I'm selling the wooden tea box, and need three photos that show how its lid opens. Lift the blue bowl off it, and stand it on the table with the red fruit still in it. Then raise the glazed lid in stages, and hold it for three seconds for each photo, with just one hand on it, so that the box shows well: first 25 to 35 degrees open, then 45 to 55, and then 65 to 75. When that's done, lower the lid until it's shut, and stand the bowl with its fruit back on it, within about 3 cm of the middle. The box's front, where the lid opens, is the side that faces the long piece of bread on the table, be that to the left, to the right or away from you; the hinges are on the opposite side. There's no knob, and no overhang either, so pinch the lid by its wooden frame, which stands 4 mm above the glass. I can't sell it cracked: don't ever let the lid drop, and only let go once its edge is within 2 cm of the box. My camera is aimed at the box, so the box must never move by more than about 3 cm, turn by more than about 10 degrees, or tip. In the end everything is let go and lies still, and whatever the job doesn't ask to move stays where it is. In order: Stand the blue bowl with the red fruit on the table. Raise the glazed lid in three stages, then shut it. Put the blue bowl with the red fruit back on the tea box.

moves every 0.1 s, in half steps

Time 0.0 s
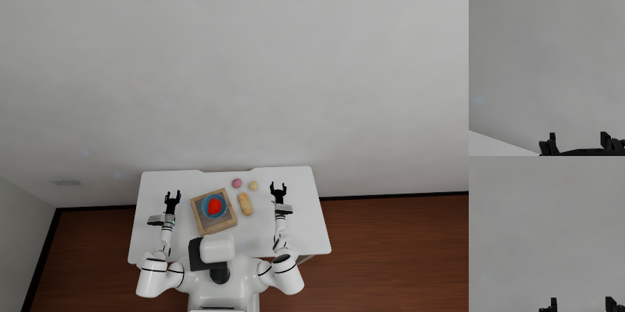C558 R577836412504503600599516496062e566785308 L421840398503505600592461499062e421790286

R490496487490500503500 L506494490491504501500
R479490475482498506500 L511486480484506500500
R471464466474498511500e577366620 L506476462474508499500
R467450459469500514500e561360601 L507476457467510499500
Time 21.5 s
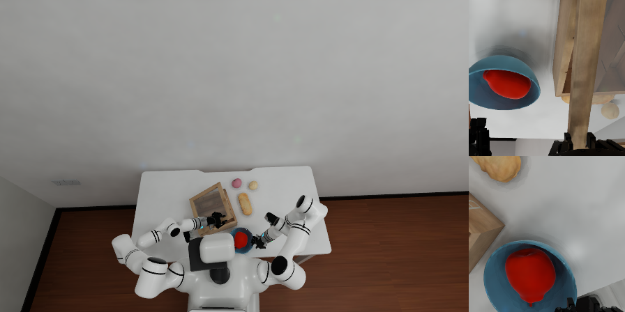C558 R539860324469595493585524454023e581730335 L499839356572561532463495593025e396770300

hold
hold
hold
hold
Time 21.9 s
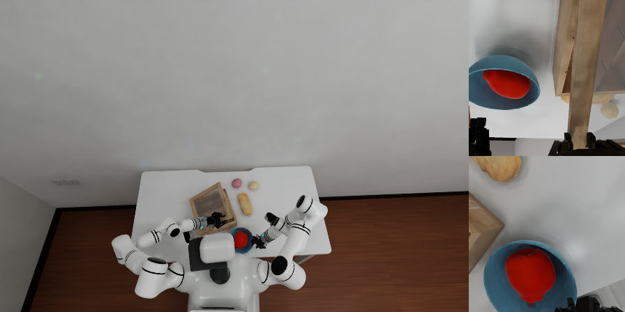C558 R539860324469595493585524454023e581730335 L498839356572561532463495593025e396771299

hold
hold
hold
hold
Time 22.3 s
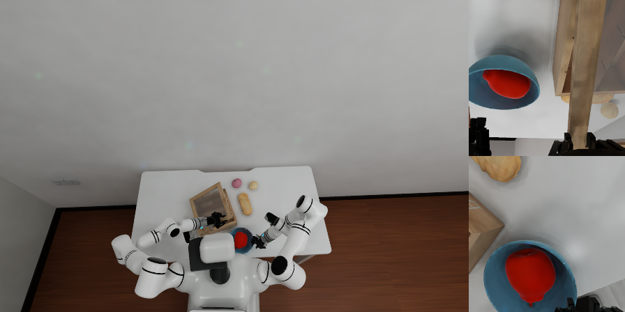C558 R539860324469595493585524454023e581730335 L498839356572561532463495593025e396771299

hold
hold
hold
hold
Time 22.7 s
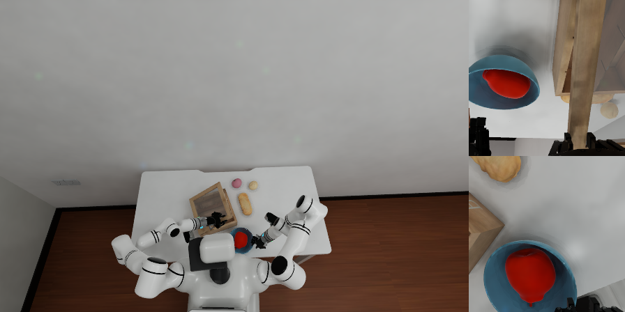C558 R539860324469595493585524454023e581730335 L498839357572561532463495593025e396771299

hold
hold
hold
hold
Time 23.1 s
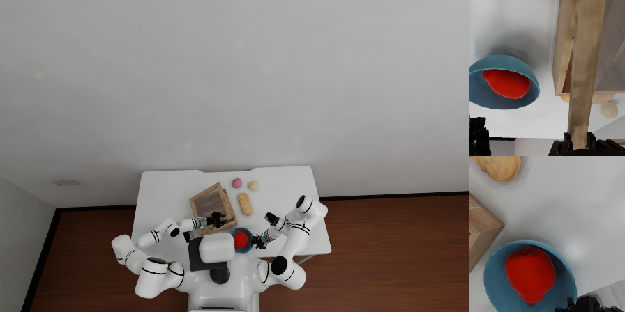C558 R539860324469595493585524454023e581730335 L498839357572561533463495593025e396771299

hold
hold
hold
hold
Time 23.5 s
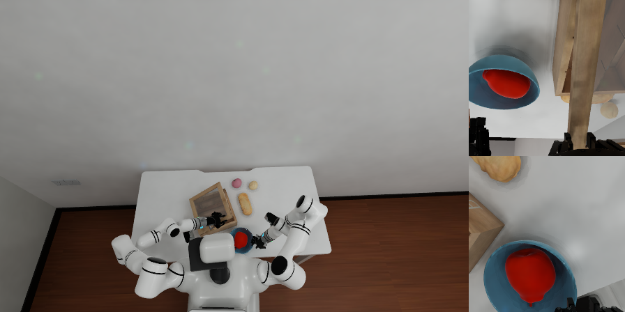C558 R539860324469595493585524454023e581730335 L498839357572561533463495593025e396771299

hold
hold
hold
hold
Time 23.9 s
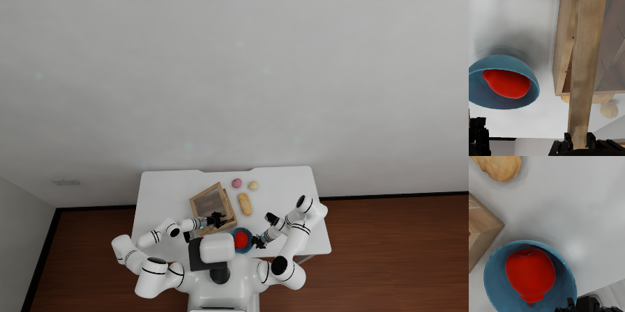C558 R539860324469595493585524454023e581730335 L498839357572561533463495593025e396771299

hold
hold
hold
hold
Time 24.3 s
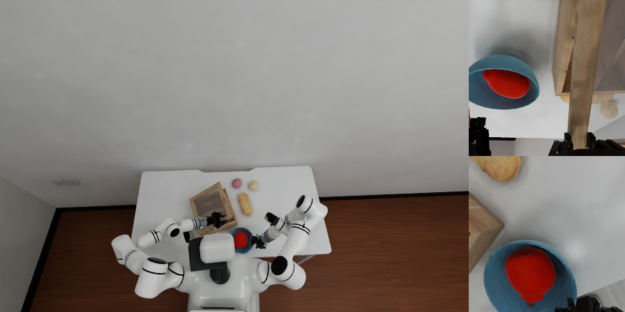C558 R539860324469595493585524454023e581730335 L498839357572561533463495593025e396771299

hold
hold
hold
hold
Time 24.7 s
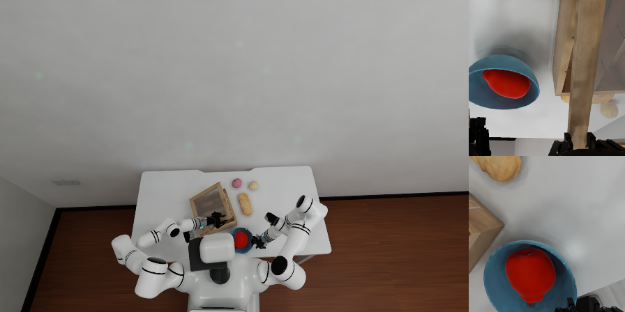C558 R539860324469595493585524454023e581730335 L498839357572561533463495593025e396770299

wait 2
L497498499501500497490
L496494498
L492494498500500496490
L491492496501500495490
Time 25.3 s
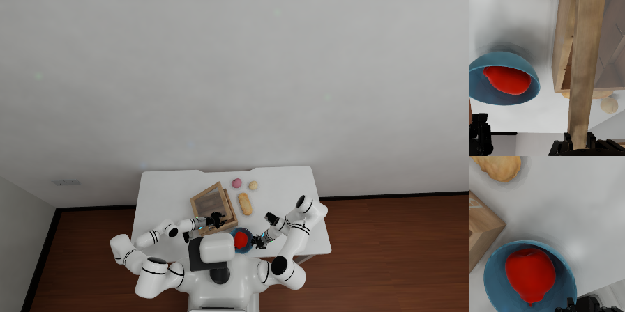C558 R539860324469595493585524454023e581730335 L498837356574558533463494593025e394769299

L488492500501498495490
L489492497501498495490
L487492498500498493490
L486492496500500493490
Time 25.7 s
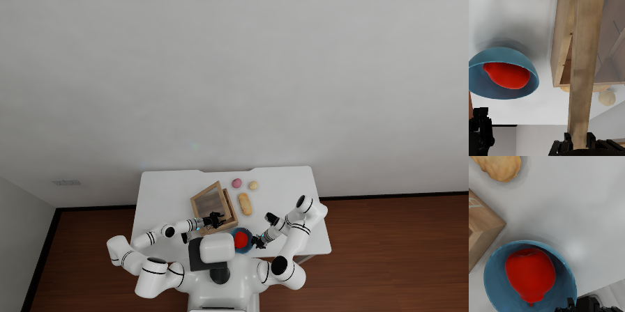C558 R539860324469595493585524454023e581730335 L496834356577554534463493593025e392768297

L486494496499498494490
L489496493498498492490
L489496490499498491490
L488494488498498489490
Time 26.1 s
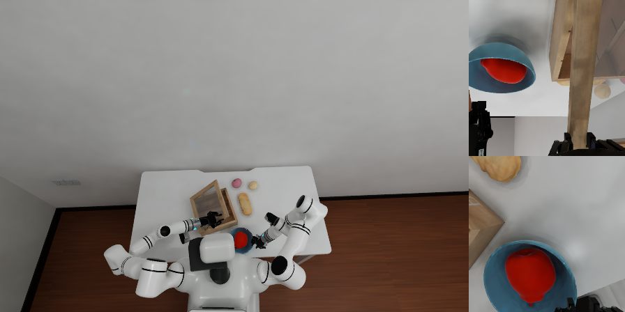C558 R539860324469595493585524454023e581730335 L494832356580549536462493592025e393771289

L487492486498500489490
L486490485500500488490
L484488484501500486490
L486490485499500487490
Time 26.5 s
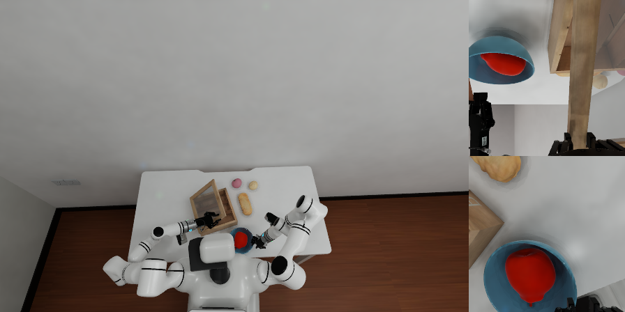C558 R539860324469595493585524454023e581730335 L490828355583541538462493592025e395776280

L489492485499500487490
L492494486498500489490
L496498489496500493490
L500500488
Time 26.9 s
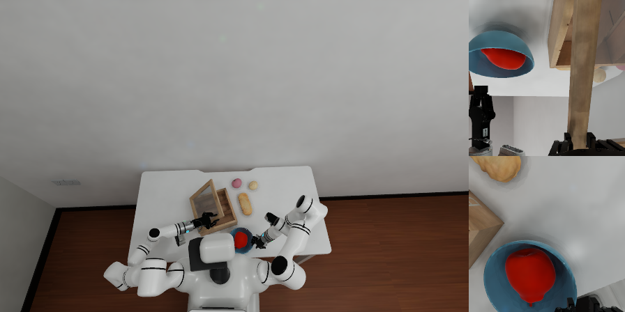C558 R539860324469595493585524454023e581730335 L488827354585536538461494592025e396777276

L503502489
L502504492
L502504492
L504504491
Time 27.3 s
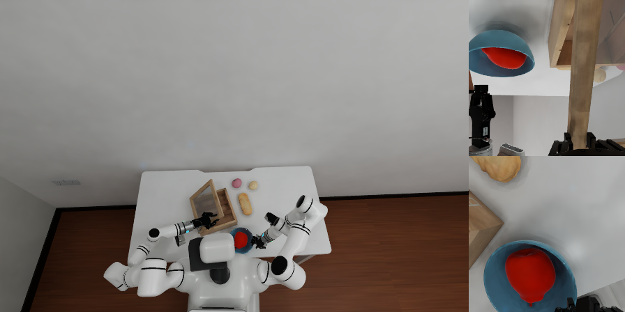C558 R539860324469595493585524454023e581730335 L488827354585536538461495592025e396777276

L502502492
L503502494
L501502495
hold
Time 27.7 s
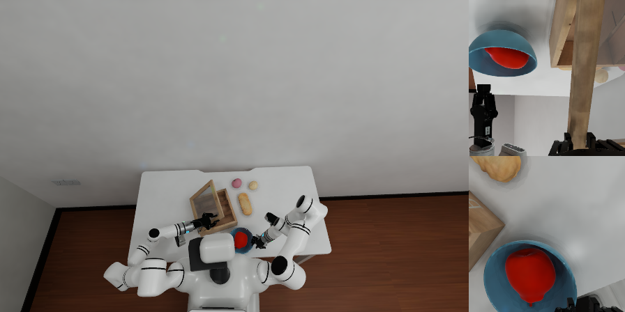C558 R539860324469595493585524454023e581730335 L488827353585536538461496592025e396777275

hold
hold
hold
hold
hold
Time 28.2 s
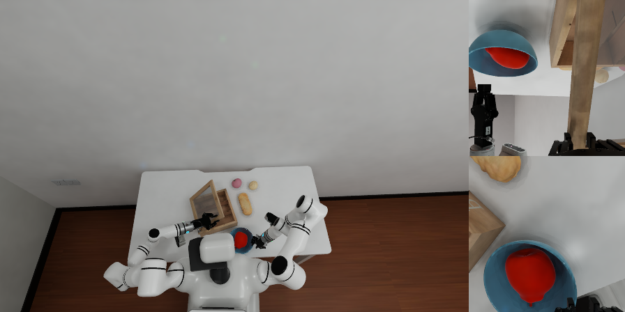C558 R539860324469595493585524454023e581730335 L488827353586536537461496592025e396777275

hold
hold
hold
hold
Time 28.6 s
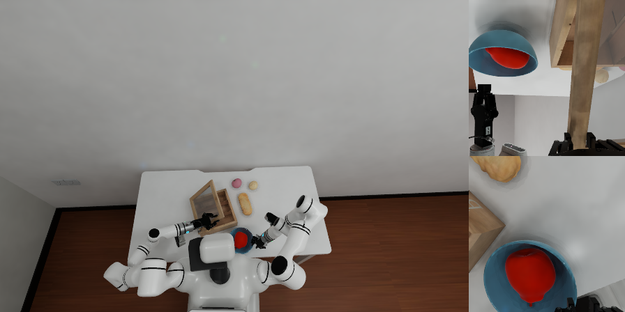C558 R539860324469595493585524454023e581730335 L488827353586536537461496592025e396777275

hold
hold
hold
hold
